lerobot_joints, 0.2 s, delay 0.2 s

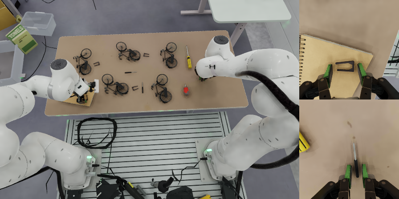R joints 52 -4 -45 -146 -5 143 31, 445 -357 13, 0 0 -100, -33 -95 0, 19. L joints -24 -23 21 -164 13 142 70, 346 372 22, 0 0 -100, -100 -8 0, 49. Camera -143 4 1028, 41 -2 -91, -5 -100 0
{"right_j1.pos": 51.7, "right_j2.pos": -3.7, "right_j3.pos": -44.8, "right_j4.pos": -146.2, "right_j5.pos": -5.0, "right_j6.pos": 143.3, "right_j7.pos": 31.5, "right_grip.pos": 24, "left_j1.pos": -23.6, "left_j2.pos": -22.8, "left_j3.pos": 20.6, "left_j4.pos": -164.2, "left_j5.pos": 12.8, "left_j6.pos": 142.5, "left_j7.pos": 70.4, "left_grip.pos": 60}

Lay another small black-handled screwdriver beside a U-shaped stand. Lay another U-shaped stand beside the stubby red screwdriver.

{"right_j1.pos": 51.7, "right_j2.pos": -3.8, "right_j3.pos": -44.8, "right_j4.pos": -146.4, "right_j5.pos": -5.3, "right_j6.pos": 143.6, "right_j7.pos": 31.3, "right_grip.pos": 0, "left_j1.pos": -23.8, "left_j2.pos": -22.6, "left_j3.pos": 20.5, "left_j4.pos": -164.1, "left_j5.pos": 12.7, "left_j6.pos": 142.6, "left_j7.pos": 70.0, "left_grip.pos": 0}
